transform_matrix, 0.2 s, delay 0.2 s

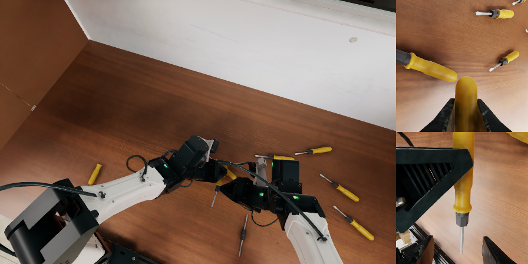R 292 -42 118, 0 72 -69, 1 -69 -72, 40. L 350 -5 88, 38 -64 -66, 1 -71 70, 17. Camera 164 3 771, 38 15 -91, 36 -93 0
right matrix: 1.000 0.011 -0.003 0.292 0.010 -0.692 0.722 -0.042 0.006 -0.722 -0.692 0.118; gripper: 0.040
left matrix: 0.923 0.012 0.384 0.350 0.277 -0.714 -0.643 -0.005 0.267 0.700 -0.662 0.088; gripper: 0.017

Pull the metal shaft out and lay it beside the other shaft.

right matrix: 0.999 0.002 -0.039 0.288 0.030 -0.697 0.717 -0.018 -0.026 -0.717 -0.696 0.091; gripper: 0.039
left gripper: 0.000
